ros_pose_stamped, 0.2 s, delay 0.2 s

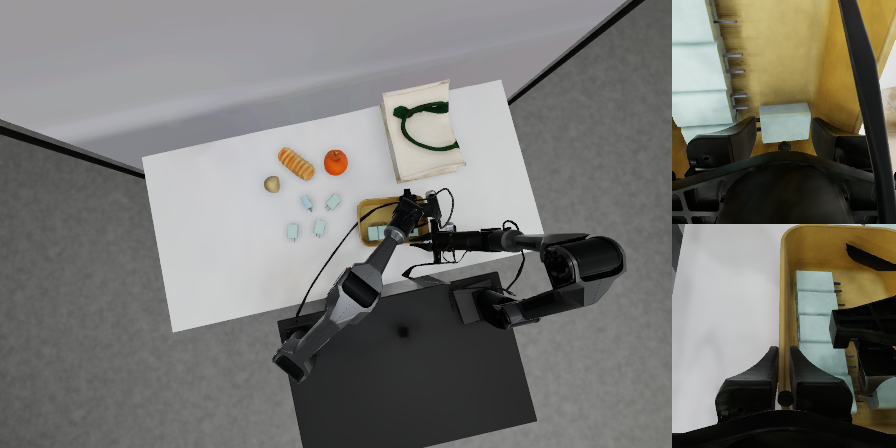R 230 -127 63, 12 78 -61, 99 -11 5, 8. L 340 -142 33, 8 -29 -96, 99 -11 11, 55. Camera 291 124 895, 6 -1 -100, -20 -98 -1
right_pose: {position: {x: 0.2300, y: -0.1274, z: 0.0630}, orientation: {x: -0.662, y: -0.607, z: -0.343, w: 0.275}}
right_gripper: {position: 0.0080}
left_pose: {position: {x: 0.3397, y: -0.1423, z: 0.0327}, orientation: {x: 0.741, y: 0.654, z: -0.066, w: 0.134}}
left_gripper: {position: 0.0545}

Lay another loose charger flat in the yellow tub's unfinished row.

right_pose: {position: {x: 0.2300, y: -0.1274, z: 0.0630}, orientation: {x: -0.662, y: -0.607, z: -0.342, w: 0.275}}
right_gripper: {position: 0.0021}
left_pose: {position: {x: 0.3339, y: -0.1253, z: 0.0739}, orientation: {x: 0.742, y: 0.655, z: -0.067, w: 0.128}}
left_gripper: {position: 0.0542}
